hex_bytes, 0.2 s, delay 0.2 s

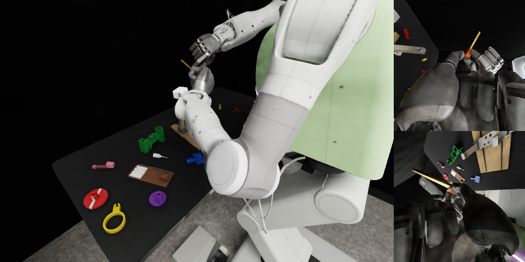R -13 235 793, -65 73 -21, 38 55 74, 13, tips -41 -85 194, -41 -105 195, -24 -79 96, -4 -83 91, 16 -88 80. L -4 241 762, -41 -10 91, 62 -76 19, 30, tips -44 75 197, -44 114 197, -25 76 99, -5 79 94, 14 82 85. Camera 564, 0 57 82, 100 0 0

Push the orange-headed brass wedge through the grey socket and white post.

800800800800800800FFF8008008008008008008008008008008008008008008008007FD813800800800AF9800800800800800800800800800800800800800800800
